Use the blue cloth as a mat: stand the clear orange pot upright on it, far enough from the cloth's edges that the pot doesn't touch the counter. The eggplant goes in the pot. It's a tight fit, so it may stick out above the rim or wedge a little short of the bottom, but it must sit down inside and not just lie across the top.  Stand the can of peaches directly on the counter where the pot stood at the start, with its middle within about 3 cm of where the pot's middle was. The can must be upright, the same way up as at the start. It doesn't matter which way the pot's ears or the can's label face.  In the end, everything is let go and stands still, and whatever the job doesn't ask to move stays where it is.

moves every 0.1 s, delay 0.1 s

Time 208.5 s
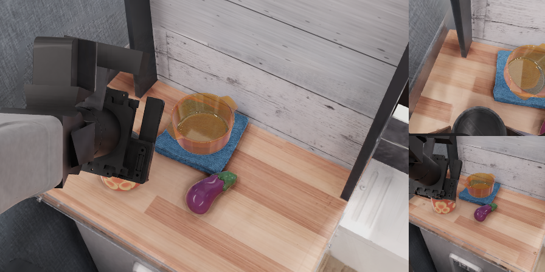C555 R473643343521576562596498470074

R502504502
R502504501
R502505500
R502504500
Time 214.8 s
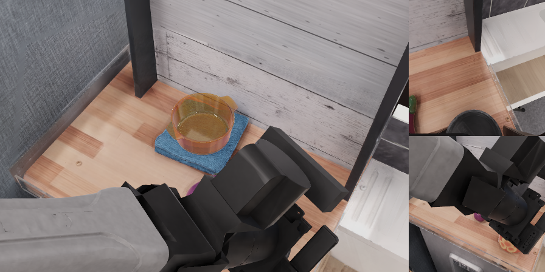C555 R519644309552576539561499421074

hold
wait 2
R493496496498499503500
R488492493496498505500
R486476488494501507500
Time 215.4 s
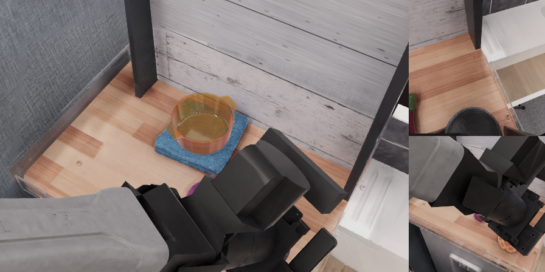C555 R518645308550578538561499421075

R488458486493504507500
R484445500490502509492
R475444511485499513491
R462468529484496515494
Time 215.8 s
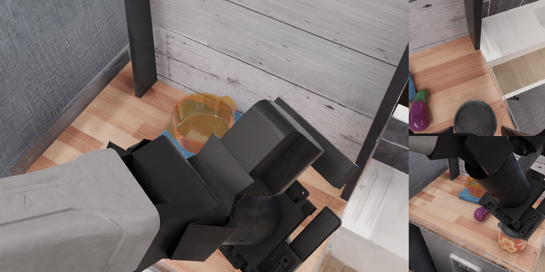C555 R516631309546582534562498421065

R454494537484497517500
R454515532485498516493
R462518529487499513500
R479513522493501507500
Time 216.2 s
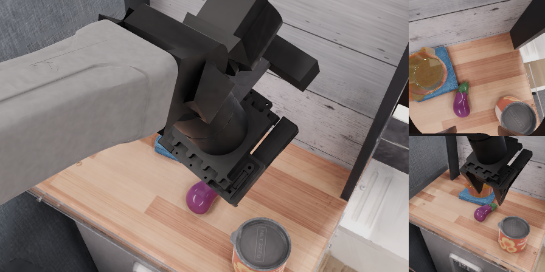C555 R504628324528592526571498430059

R490511520499501502500
R497509511500501500500
R500508507501500500500
R502505506
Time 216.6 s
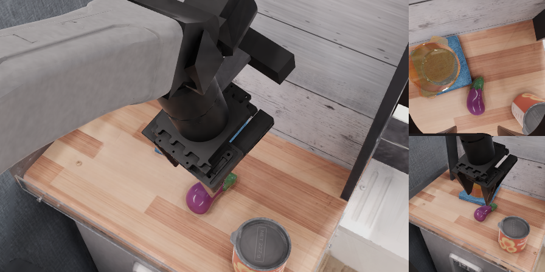C555 R499632328522595520572498431058

R503503506
R502503505
R502503505
R502503505
R502503505
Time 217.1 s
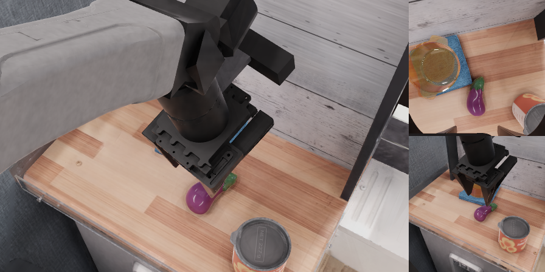C555 R499632329522595520572498431058

R502503504
R501503502
R500502501
hold
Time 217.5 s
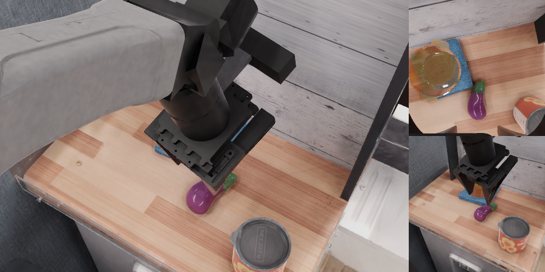C555 R500633330523595522572498431058

hold
hold
R503506505501502499500
R508513510502504497500
R509525514502504498500
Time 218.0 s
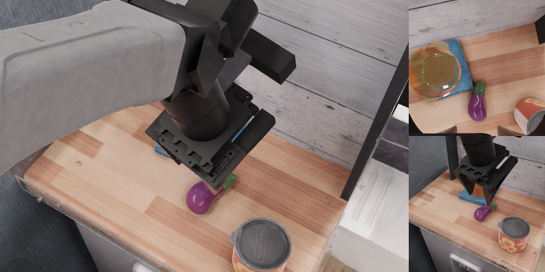C555 R500634330524595522572498430058

R510533515502502498500
R508531513502500499500
R507525510502499498500
R506514508502499498500
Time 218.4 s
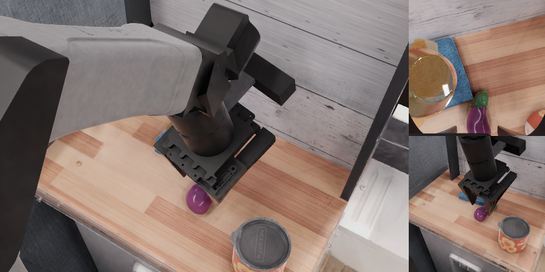C555 R501645332523595520571498429058

R506508505501500499500
R505503504
R503501502
R503499502
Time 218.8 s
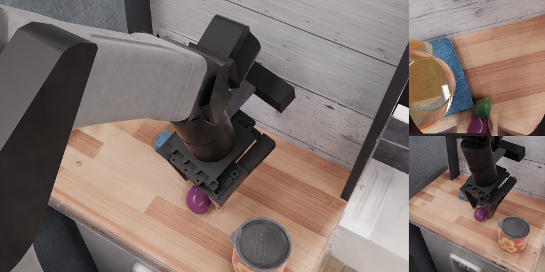C555 R502649333523595520571498429058

R503498502
R503498501
R503498501
R503498501
R502498501
R502498501
R502498502
R502499501
R502499501
R502498502
R502499501
R502499501
R502498502501500499460
R501499502501500499460
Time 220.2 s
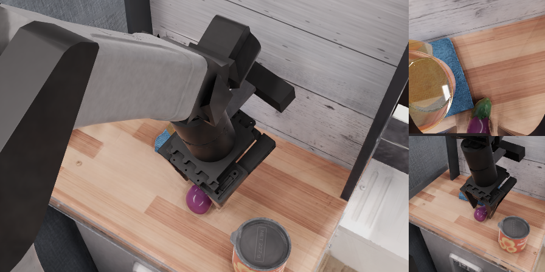C555 R502649333523595520571498429051

R501499501501500499460
R501499501501500499471
R501499500500500499472
R500499500500500500472
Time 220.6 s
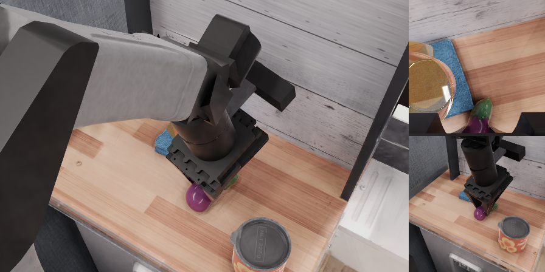C555 R502648334523595521571498429029

R500499500500500500472
R500491497498499500490
R499483494497498500490
R501462500503495494490
R501444505510492488490
R496436530519488483490
R490438555524485480490
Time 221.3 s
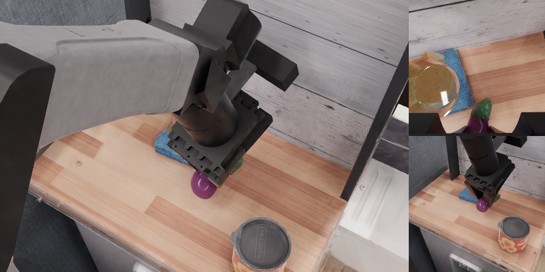C555 R504638336530591528573497432029

R489460566522483482490
R495476566521485484490
R500497544514492491490
R499516527507497498490
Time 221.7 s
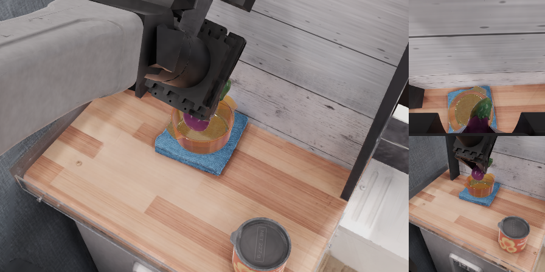C555 R501626353538576553583497444029

R494524510501498501490
R491527499497498503490
R490522495497498503490
R490516496497498502490
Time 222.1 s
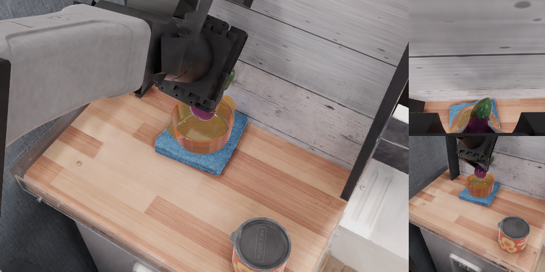C555 R502629358539573556584498445029

R490513497498498502490
R490512497498498502490
R491513496497498503490
R491513495497498503490
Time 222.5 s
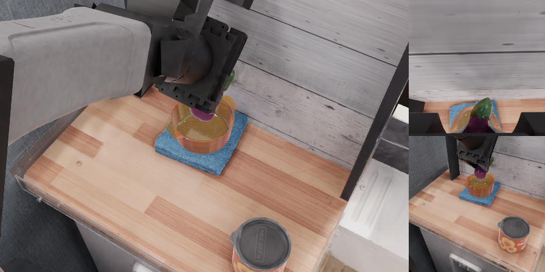C555 R502630358539573557584498445029

R491512496497499503490
R493508497498499502490
R496504499
hold
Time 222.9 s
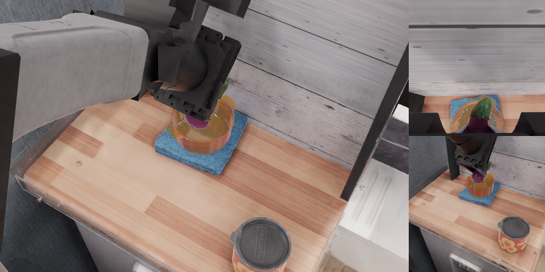C555 R500632357537575555585497447029

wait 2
R500504501501501501490
R500508503503502501490
R500515503502501500490
R500518503
R500515504
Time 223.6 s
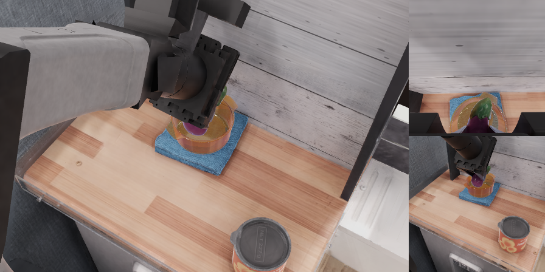C555 R500637356537575554584498446029

R501510505502500500490
R501505505
R501503504
R500501503
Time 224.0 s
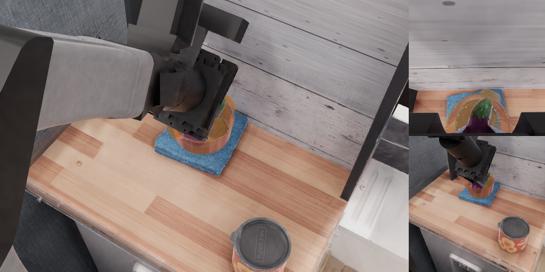C555 R500641356536576554584498446029

R501500503
R501498504
R501498504
R501498503
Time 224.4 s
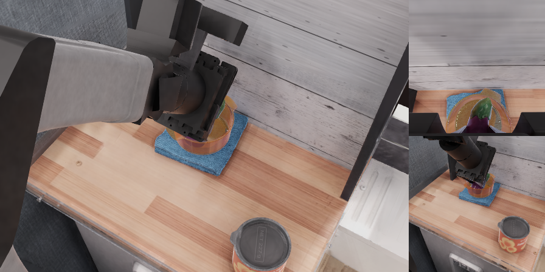C555 R500642356536575555584498447029

R501499503
R501499502
R500499502
hold
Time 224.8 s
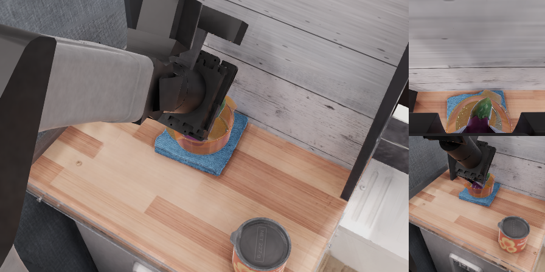C555 R500642356537575555584498447029

hold
R500500500499500500514
R500499500499500500513
R500499500499500500513
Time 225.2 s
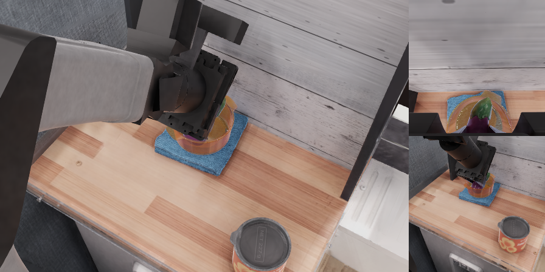C555 R500642356537575555584498446036

hold
hold
hold
hold
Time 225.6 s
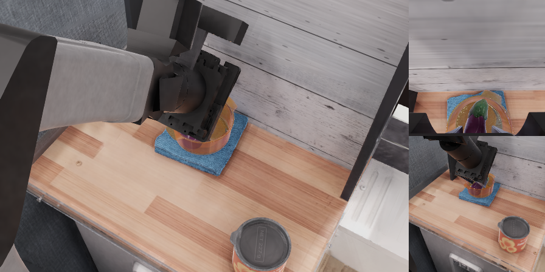C555 R500642356537575555584498446041

hold
R500494496498501501500
R499488493496502501500
R497474489496502501500
R496461487498502500500
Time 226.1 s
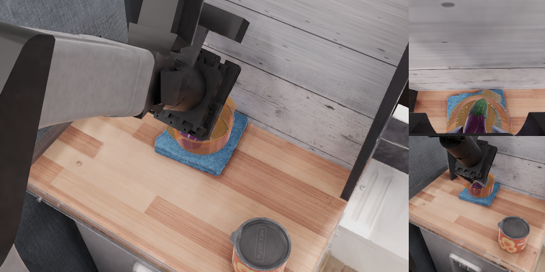C555 R499641356536577553584498446041

R494457484501502499500
R493461483503502498500
R493474484503501498500
R494485487501499498500
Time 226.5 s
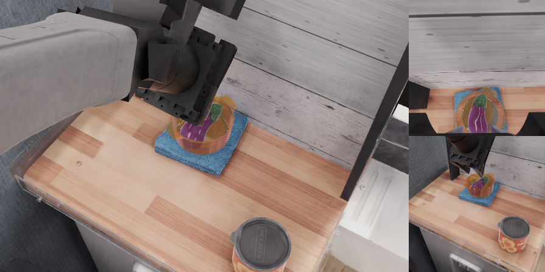C555 R497630354535576554584499446041

R497492490
R499496491
R500497492
R500496493
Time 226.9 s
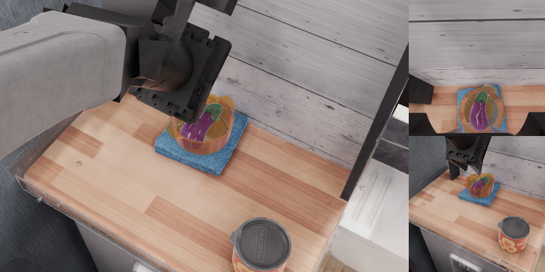C555 R496628352535576555585499447041

R501496494
R501497494
R501501495
R501504495
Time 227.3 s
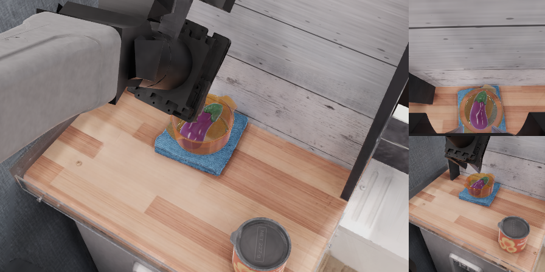C555 R496626352536575556585500447041

R501504497
R501502499
hold
hold
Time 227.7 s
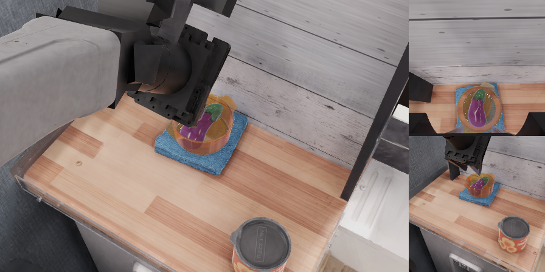C555 R496627351536575555584499446041

hold
hold
hold
hold
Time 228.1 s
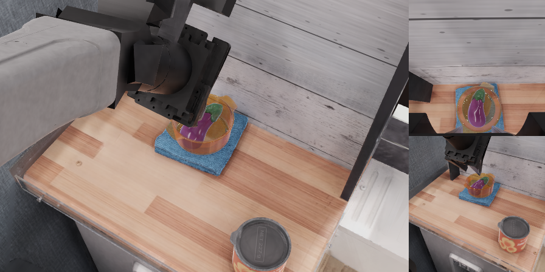C555 R496627351536575555585498447041

hold
hold
hold
hold
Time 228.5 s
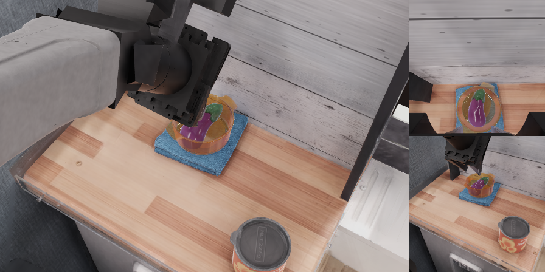C555 R496627351536575555585498447041

hold
hold
hold
hold
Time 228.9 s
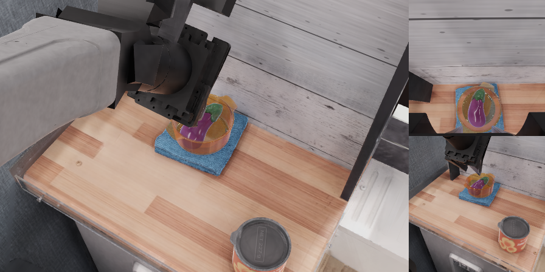C555 R496627351536575555585498447041

done
